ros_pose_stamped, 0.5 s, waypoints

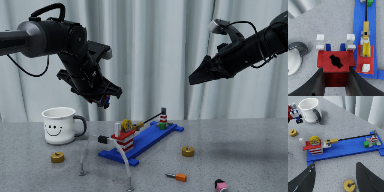R 426 -124 218, 50 68 -53, 75 -65 -12, 49. L 433 123 163, 65 -16 -74, -43 -88 -19, 24. Camera -287 31 369, 96 -3 -27, -3 -100 0
right_pose: {position: {x: 0.4258, y: -0.1241, z: 0.2184}, orientation: {x: -0.808, y: -0.338, z: -0.415, w: 0.247}}
right_gripper: {position: 0.0492}
left_pose: {position: {x: 0.4334, y: 0.1228, z: 0.1635}, orientation: {x: -0.901, y: 0.242, z: -0.361, w: 0.006}}
left_gripper: {position: 0.0242}

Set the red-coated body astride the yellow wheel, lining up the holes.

right_pose: {position: {x: 0.4218, y: -0.0924, z: 0.1987}, orientation: {x: -0.761, y: -0.455, z: -0.405, w: 0.224}}
right_gripper: {position: 0.0494}
left_pose: {position: {x: 0.4311, y: 0.0708, z: 0.1721}, orientation: {x: -0.891, y: 0.294, z: -0.346, w: -0.022}}
left_gripper: {position: 0.0126}
